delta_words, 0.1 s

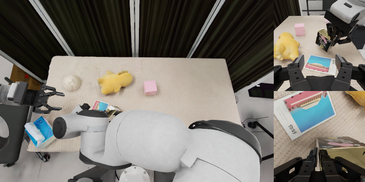R -161 792 138, 26 94 24, 64 -35 68, 7. L -369 693 211, 93 38 -4, -4 0 -100, 60. Camera 871, 1 93 36, 100 -1 0

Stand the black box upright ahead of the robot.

R right 7 up 27 away 8 tipaway 1 cw 13 tipleft 1 close 1 L right 0 tipaway 0 open 1
